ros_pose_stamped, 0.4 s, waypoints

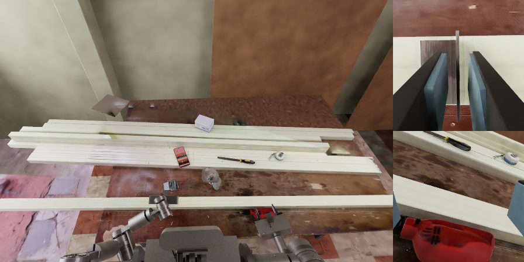R 312 -398 147, 93 3 -37, 13 -96 26, 82. L 422 147 72, 37 0 -93, -5 -100 -1, 14. Camera -95 -6 1280, 66 -3 -75, -5 -100 0
right_pose: {position: {x: 0.3116, y: -0.3983, z: 0.1475}, orientation: {x: 0.817, y: 0.127, z: 0.558, w: 0.071}}
right_gripper: {position: 0.0820}
left_pose: {position: {x: 0.4224, y: 0.1475, z: 0.0718}, orientation: {x: -0.981, y: 0.025, z: -0.190, w: 0.003}}
left_gripper: {position: 0.0140}

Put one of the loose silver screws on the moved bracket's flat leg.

right_pose: {position: {x: 0.3116, y: -0.3983, z: 0.1475}, orientation: {x: 0.817, y: 0.126, z: 0.559, w: 0.071}}
left_pose: {position: {x: 0.3366, y: 0.1405, z: 0.0733}, orientation: {x: -0.990, y: 0.122, z: -0.069, w: 0.008}}
left_gripper: {position: 0.0301}
